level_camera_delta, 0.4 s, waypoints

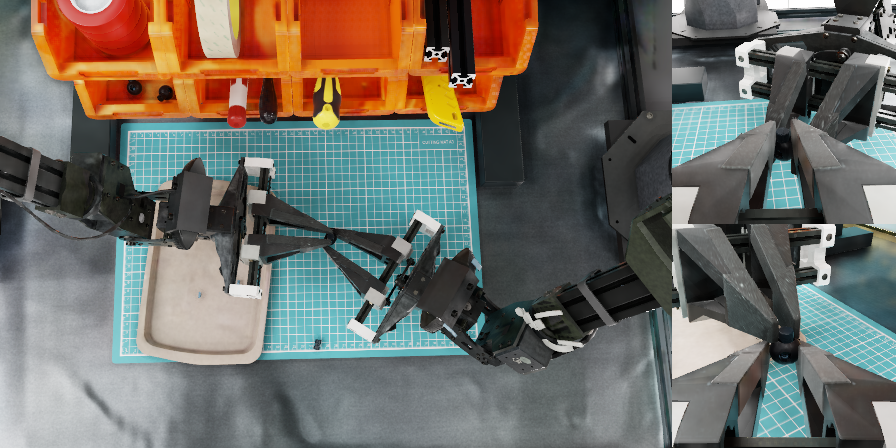R 22 727 116, -85 4 52, 52 -1 85, 13. L 5 710 120, 100 0 -9, -9 -1 -100, 6. Camera 800, 3 98 18, 100 -3 0

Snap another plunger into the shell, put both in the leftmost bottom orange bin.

R499502496500533501487 L500501497501500501494
